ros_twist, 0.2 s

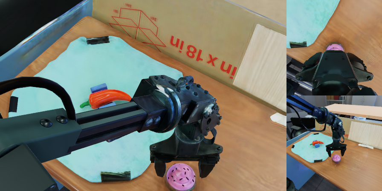R 252 -57 64, -2 0 -100, 59 -80 -2, 55. Camera 20 -157 576, 48 36 -80, 60 -80 0

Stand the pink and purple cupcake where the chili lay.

twist: {linear: {x: 0.002, y: 0.001, z: 0.080}, angular: {x: 0.00, y: 0.02, z: -0.03}}
gripper: {position: 0.056}
